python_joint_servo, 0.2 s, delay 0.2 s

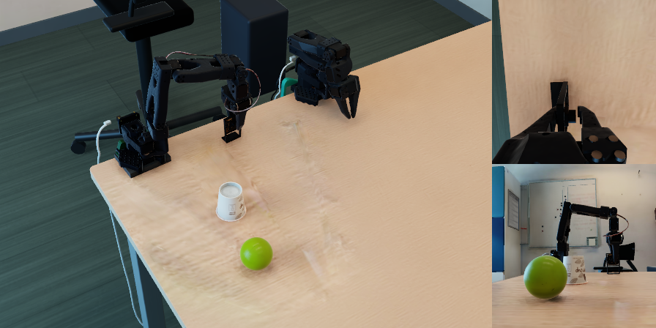R joints -79 12 1 78 -75, 48 207 51, -1 -2 -100, 100 1 -1, 16. Camera 1017 -431 998, -61 42 -68, 56 83 0
arm.servo_j([-1.370, 0.202, 0.023, 1.360, -1.310])
arm.gripper.move(0.016)

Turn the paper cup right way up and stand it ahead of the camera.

arm.servo_j([-1.395, 0.171, -0.059, 1.471, -1.311])
arm.gripper.move(0.041)
